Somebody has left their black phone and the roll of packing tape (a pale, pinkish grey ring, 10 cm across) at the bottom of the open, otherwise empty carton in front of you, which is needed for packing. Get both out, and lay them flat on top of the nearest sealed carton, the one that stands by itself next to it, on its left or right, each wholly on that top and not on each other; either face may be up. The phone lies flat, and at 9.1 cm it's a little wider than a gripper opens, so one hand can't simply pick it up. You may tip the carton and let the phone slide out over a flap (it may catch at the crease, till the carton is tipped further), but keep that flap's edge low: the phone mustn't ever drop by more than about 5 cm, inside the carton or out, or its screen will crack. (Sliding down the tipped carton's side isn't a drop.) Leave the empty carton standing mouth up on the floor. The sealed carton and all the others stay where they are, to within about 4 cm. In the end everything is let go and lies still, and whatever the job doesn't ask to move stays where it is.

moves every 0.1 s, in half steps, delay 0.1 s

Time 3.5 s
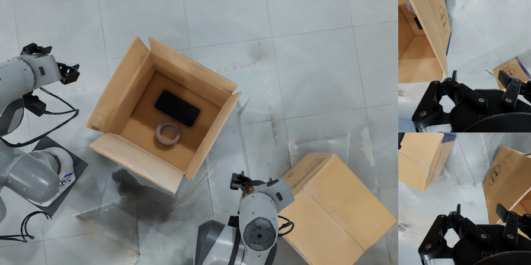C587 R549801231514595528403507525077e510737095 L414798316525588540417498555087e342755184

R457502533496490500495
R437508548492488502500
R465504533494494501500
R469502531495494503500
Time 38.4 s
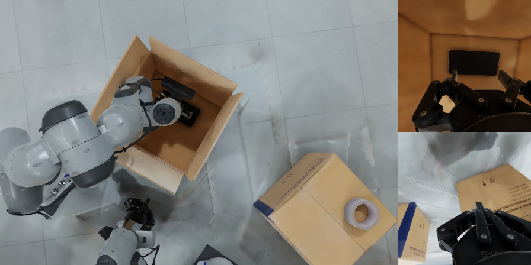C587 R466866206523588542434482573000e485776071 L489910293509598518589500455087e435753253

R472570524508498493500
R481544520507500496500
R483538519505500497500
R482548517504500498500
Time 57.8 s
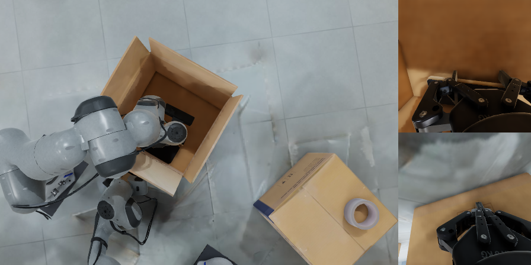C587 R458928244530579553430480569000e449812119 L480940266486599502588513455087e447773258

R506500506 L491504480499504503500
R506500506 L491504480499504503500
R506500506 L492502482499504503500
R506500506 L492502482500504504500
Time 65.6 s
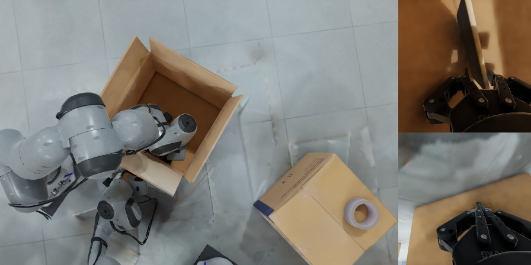C587 R458928244530579553430480569000e449812119 L479924247475593473565537566041e440761259

R506500506 L505504493501472506500
R506500506 L506504494500472504495
R506500506 L506504494501472506500
R506500506 L506504503502484504478
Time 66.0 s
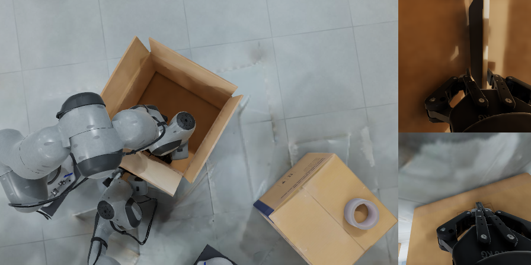C587 R458928244530579553430480569000e449812119 L479925246477592469549539578036e440762259

R506500506 L508504507500496500481
R506500506 L508500510500500500468
R506500506 L504498507500500500478
R506500506 L503498505500502500486
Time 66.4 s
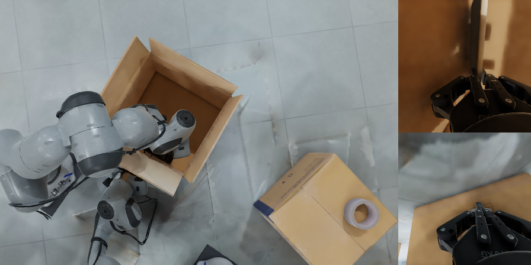C587 R458928244530579553430480569000e449812119 L480924247478592467545539580014e440762260

R506500506 L504500507502500499487
R506500506 L503500505501500502487
R506500506 L503500505501500502487
R506500506 L502500504
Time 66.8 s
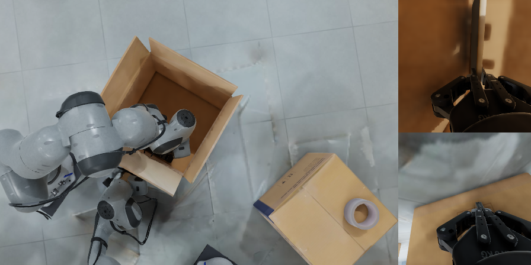C587 R458928244530579553430480569000e449812119 L480924247478592467545539580013e440762260

R506500506
R506500506
R506500506
R506500506
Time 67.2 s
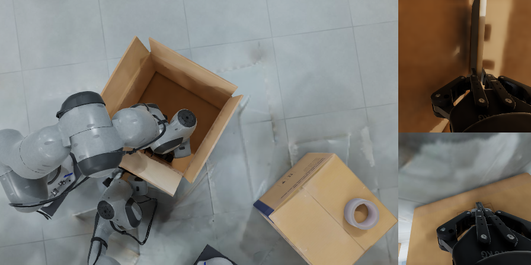C587 R458928244530579553430480569000e449812119 L480924247477592468545539580013e440762260

R506500506
R506500506
R506500506
R506500506
R506500506
R496494489 L505472509
R485486472 L511444519
R475482454 L512422525
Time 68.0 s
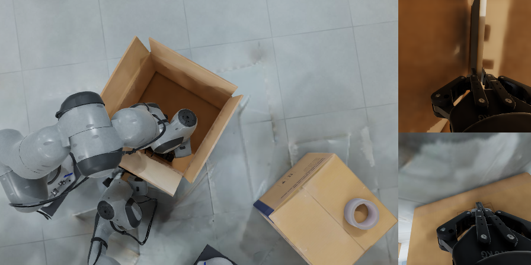C587 R458927243530579553430480569000e450812117 L482922248477592468545539580013e439760259

R471482447 L508424523
R487488473 L501460511
R493492483 L500460509500494500490
R488492482e501480493 L501446513499488498490
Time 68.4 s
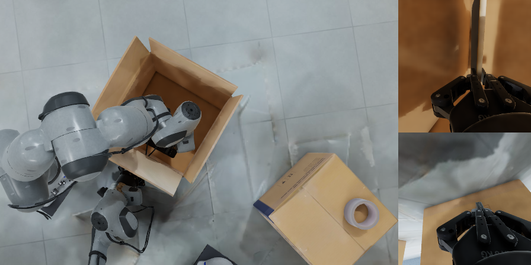C587 R454924235530579554430480569000e451810108 L484909252477592468544539581013e432751258

R481490469e506476481 L504424520497486499490
R487492475 L502420517497486499490
R500498491 L503432514498486501490
L502434512497486499490
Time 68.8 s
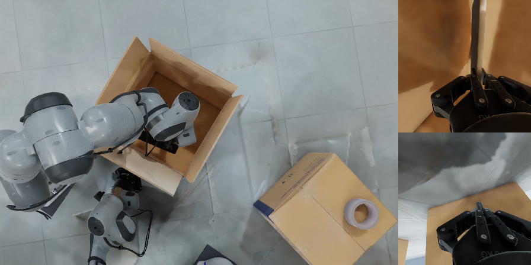C587 R451923231530579553430480569000e452807106 L485895257481592465536539584013e424744256

L500450509497490499490
R496502500 L501448511497490499490
R496502500 L502444512498486501490
L503426519497486499490
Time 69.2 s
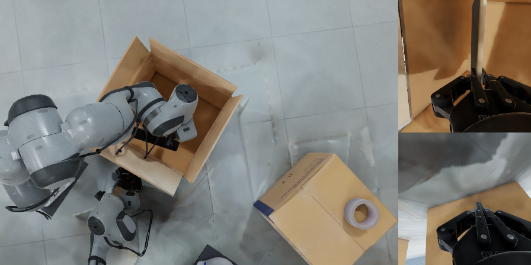C587 R451923232530579553430480569000e452807106 L485884259484591463529540587013e417739254

L501444515497490499490
L501452511497490499490
Re498490508 L504448511498488501490
Re498490508 L505426518497486499490
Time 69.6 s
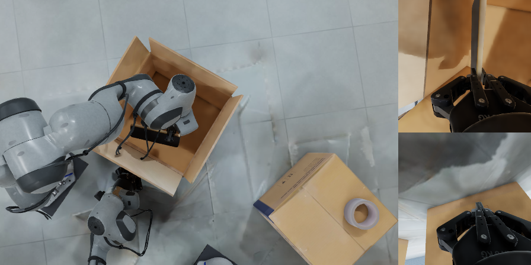C587 R451923232530579553430480569000e452807107 L486872263487591461521541589013e410735252

L502444512497490499490
L505454509497488499490
L510448510498486501490
L513424516497484499490
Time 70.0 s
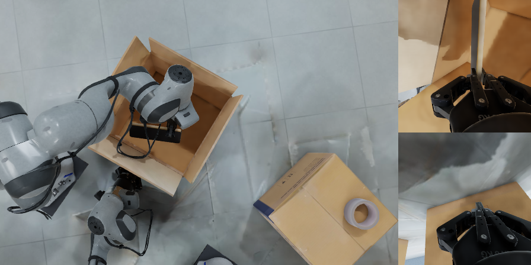C587 R451923232530579553430480569000e452806108 L487861266490591459513542590013e405732250

L506444511497490499490
L510456506495488498490
L520450507495484498490
L526426513496482497490
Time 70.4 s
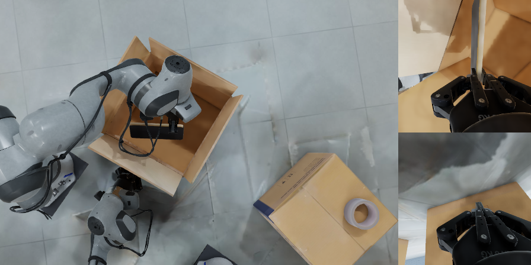C587 R451923232530579553430480569000e452806107 L489849268495590456504544590013e400730248

L513448507497488499490
L517458502496488500490
L527454503495482498490
L537430509494480497490
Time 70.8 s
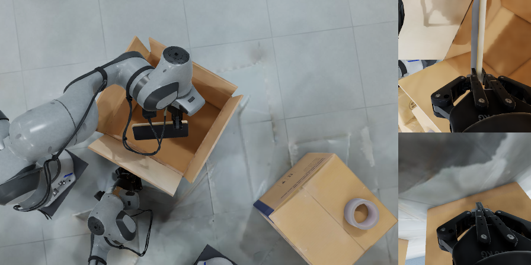C587 R451923232530579553430480569000e452806107 L493838270500589454494546589013e397729246

L520450503496488497490
L522458502496488497490
L533452502495482498490
L543432504494478497490
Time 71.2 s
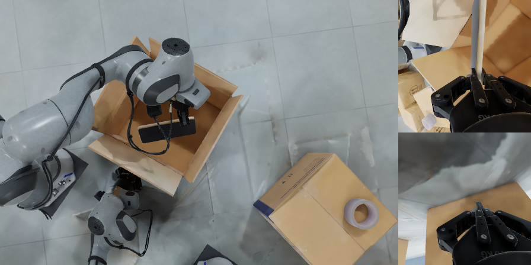C587 R451923232530579553430480569000e452806107 L499828271507588452484548586013e396729246

L526450502495486498490
L526456502496486497490
L531450503495482498490
L541432505494478497490
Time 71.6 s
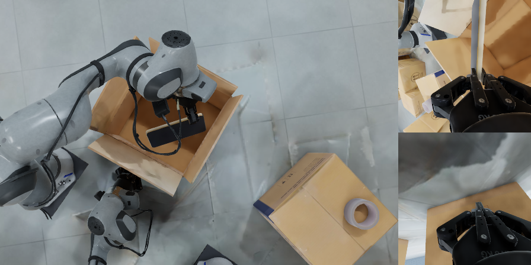C587 R451923232530579553430480569000e452806108 L505817272514586451474551582013e396729246

L526452502495486498490
Re498492505 L528458501496486497490
Re498492505 L535450501494480497490
L545434503494478497490
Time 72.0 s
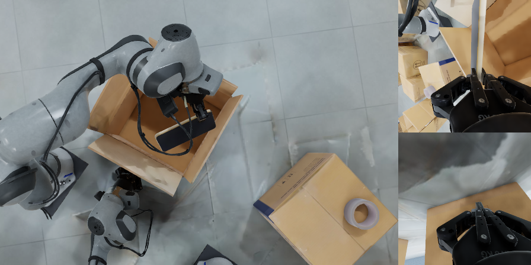C587 R451923232530579553430480569000e452806108 L512807273521584451464554576013e396729246

L527458499496488497490
L534466491496486497490
L549464485495478498490
L547462486496482497490
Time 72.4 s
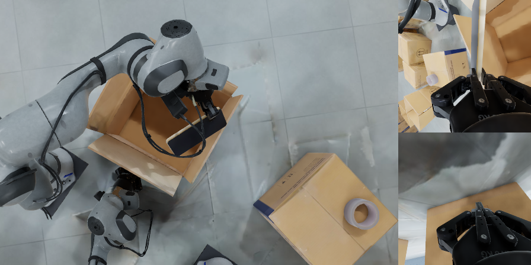C587 R451923232530579553430480569000e451805108 L519797272528583451455556569013e396729245

L545478473496484497490
L552492467496480497490
L548494467498484496490
L541504462499488498490
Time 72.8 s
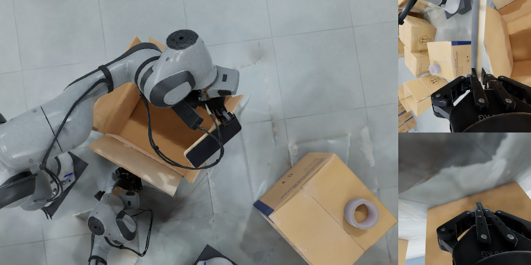C587 R451923232530579553430480569000e451805108 L528793266535581454447558562013e397729244

L537516464499486498490
L549524448499486498490
L551526443501486497490
L543524454500488500490
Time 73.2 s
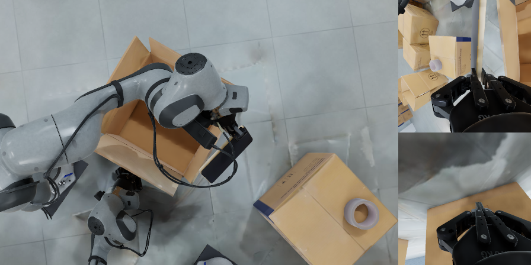C587 R451923232530579553430480569000e451805108 L537796257539581457442558557013e399729243

L543526454500488500490
L532518467500492500490
L535518467501490497490
L534522463502488499490
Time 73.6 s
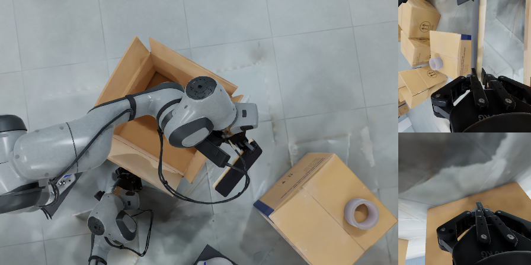C587 R451923232530579553430480569000e451805108 L544801248542581460437558552013e403731242

L545528445502488499490
L533522461500492500490
L532516471499490498490
L535518465502488499490
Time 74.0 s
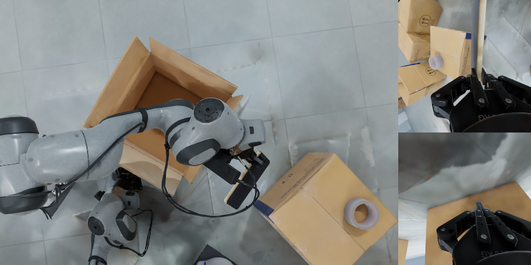C587 R451923232530579553430480569000e451805108 L551806239544582463434558548013e407732241

L547528444502488499490
L535522460500492500490
L533516473499492498490
L535516465502488499490
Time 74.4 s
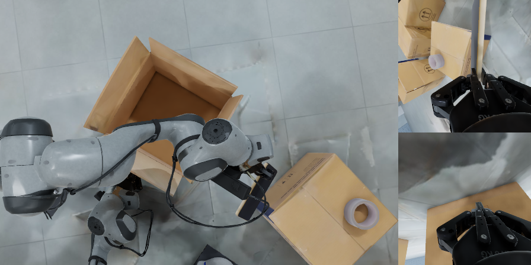C587 R451923232530579553430480569000e451805108 L558811231547582466430557543013e412734241

L547526444502488499490
L536522462502492499490
L533516473499490498490
L535516465500488500490
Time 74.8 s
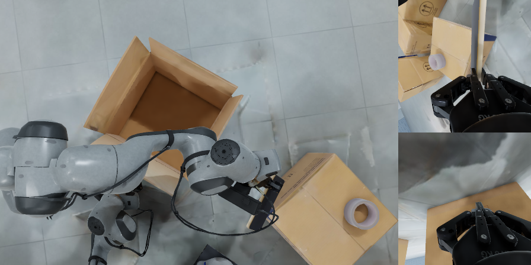C587 R451923232530579553430480569000e451805108 L565816222549582470427557538013e419738239

L548526442502488499490
L537520464502492499490
L535516476501490497490
L537516468500486496490
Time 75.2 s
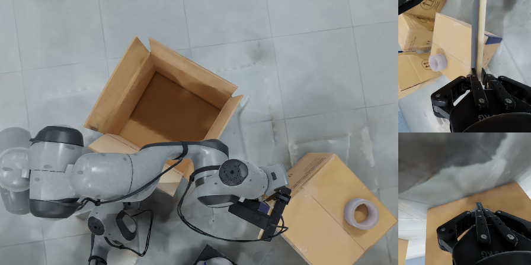C587 R451923232530579553430480569000e451805108 L572821213551582474425557533013e426742236

L547526449500486496490
L551530451501482493490
L552524469502480492490
L538512474502484492490
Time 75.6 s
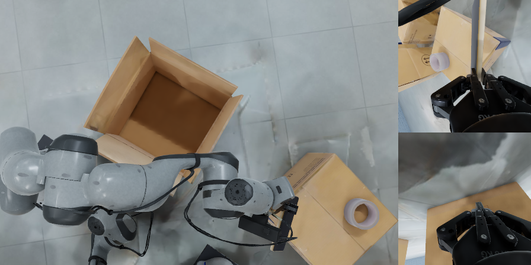C587 R451923232530579553430480569000e451805108 L580826204556581480423559524013e432748231

L539518472499484489490
L548518483500476484490
L552524483502472478490
L548524480501472477490
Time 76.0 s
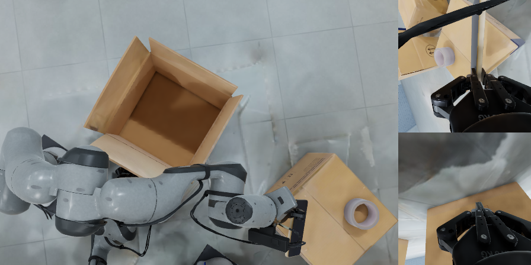C587 R451923232530579553430480569000e451805108 L589831199564576489425565513013e437754223

L545514498503470476490
L544510505503470476490
L545512494502470474490
L544516496502470474490
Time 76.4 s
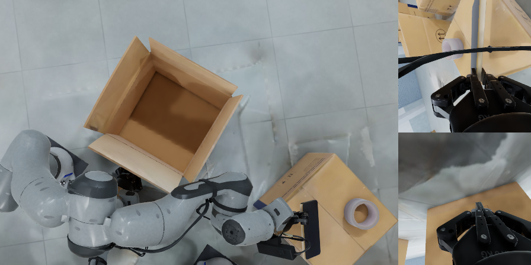C587 R451923232530579553430480569000e451805108 L597835197576564504436576499013e441766208

L544516505503470473490
L544516501502474474490
L537528505501482481490
L530534509501488490490
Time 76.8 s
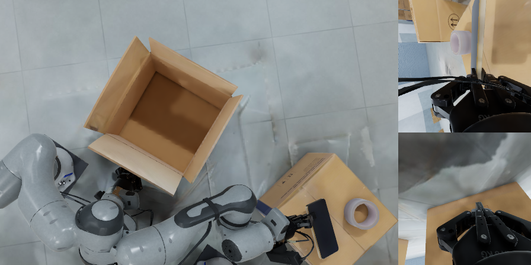C587 R451923232530579553430480569000e451805108 L605840196584551520450586489013e443784193

L522524511501492493490
L516516505
L509518504
L508518507
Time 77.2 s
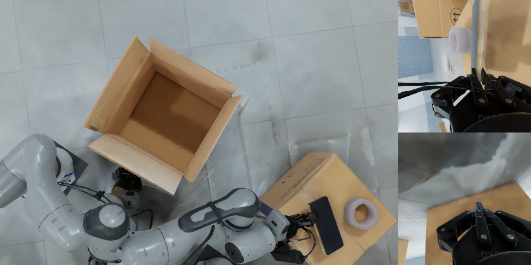C587 R451923232530579553430480569000e451805108 L608846196584548525454588487013e445795191

L508512507
L508512502
L506512503
L507512505
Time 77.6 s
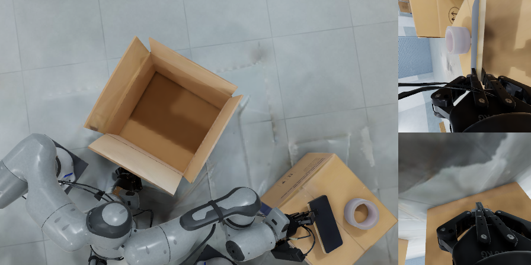C587 R451923232530579553430480569000e451805108 L609849197584548525454588487013e446798192

L508510507
L506506506
L504500503
L502498504
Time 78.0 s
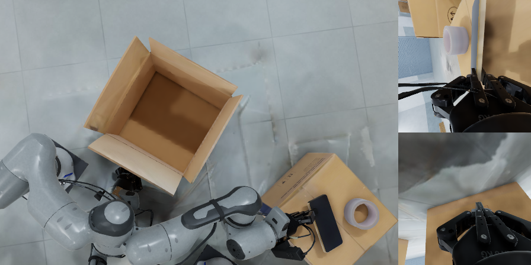C587 R451923232530579553430480569000e451805108 L610852197584547525454588487013e447800193

L502498504
L502498504
L502498504
hold
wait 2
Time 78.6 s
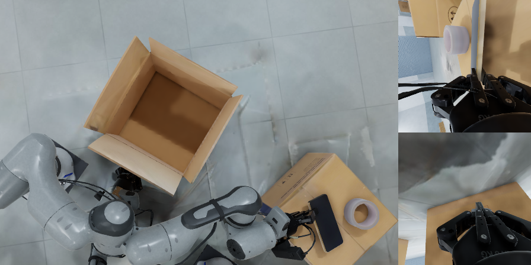C587 R451923232530579553430480569000e451805108 L610851198585547525455588487013e447800193

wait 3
L500506500
L500512500
L500514500
L500512500
L500514500
L500518500
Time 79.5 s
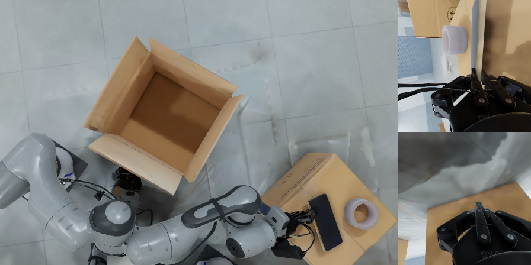C587 R451923232530579553430480569000e451805108 L610853198585547525455588487013e447801194

L500500500
L500500500
hold
L498504501
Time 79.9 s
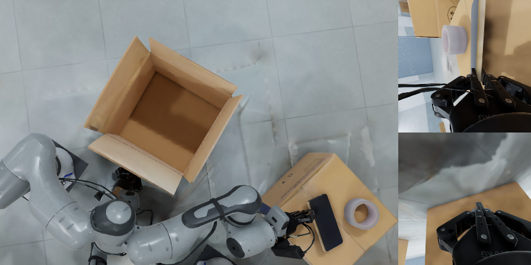C587 R451923232530579553430480569000e451805108 L611854198585547525455588487013e447802194

hold
L498504501500500500514
L498506501500500500507
L498506501500500500515
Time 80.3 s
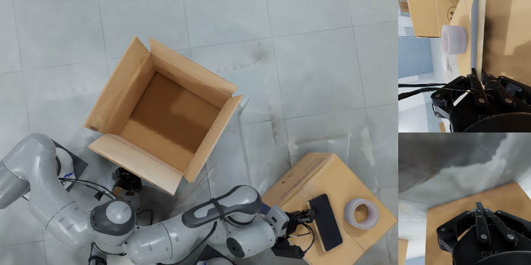C587 R451923232530579553430480569000e451805108 L611854198585547525455588487017e447802194

L500506500500500500507
L499504498500500500514
L499504498500500500508
L491504496500500500506
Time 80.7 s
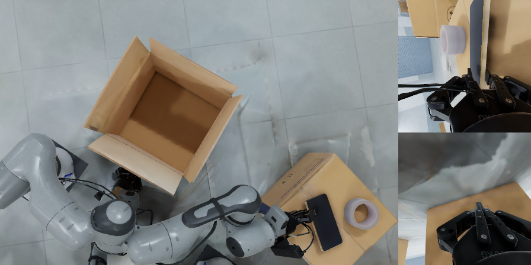C587 R451923232530579553430480569000e451805108 L610855198585547525455588487033e447802193

L481504494
L474506494
L472502495
L475502496
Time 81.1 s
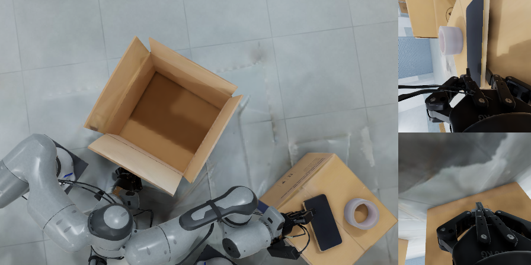C587 R451923232530579553430480569000e451805108 L607856196585547524455588487036e445801190

L475502496
L469500494
L464496492
L458480489
